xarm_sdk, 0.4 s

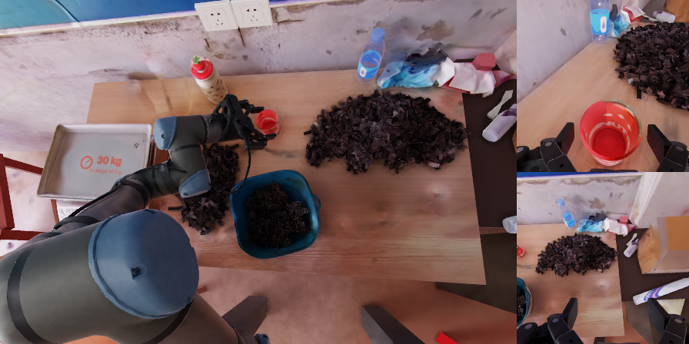R 379 -339 430, 48 -2 -88, -4 -100 0, 87. L 640 125 49, 33 -71 -62, -91 -42 0, 88. Camera 293 -4 851, 24 18 -95, 4 -98 -18
right.set_servo_cartesian([378.6, -339.3, 429.5, -179.7, -28.5, -2.7])
right.set_gripper_position(848)
left.set_servo_cartesian([640.0, 125.3, 48.9, -179.7, -51.7, -65.6])
left.set_gripper_position(850)

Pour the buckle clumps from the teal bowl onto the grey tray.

right.set_gripper_position(849)
left.set_servo_cartesian([625.7, 158.1, 90.6, -179.5, -51.7, -65.7])
left.set_gripper_position(846)
